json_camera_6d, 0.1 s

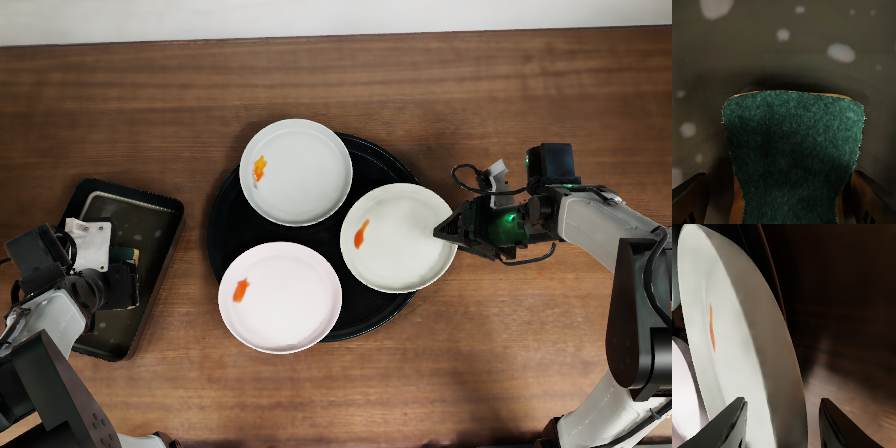R 173 20 920, -69 15 71, 71 34 61, 36. L -346 82 920, -4 -10 99, 100 -6 3, 68. Camera 905, 0 -37 -93
{"right": {"position": [0.173, 0.020, 0.920], "rotation": [0.155, -0.927, 0.340, 0.711, 0.344, 0.613], "gripper": 0.036}, "left": {"position": [-0.346, 0.082, 0.920], "rotation": [-0.052, -0.993, -0.104, 0.998, -0.055, 0.031], "gripper": 0.068}}

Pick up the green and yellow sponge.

{"right": {"position": [0.170, 0.030, 0.923], "rotation": [0.155, -0.916, 0.371, 0.717, 0.362, 0.595], "gripper": 0.036}, "left": {"position": [-0.338, 0.089, 0.925], "rotation": [-0.050, -0.995, -0.084, 0.999, -0.051, 0.011], "gripper": 0.067}}
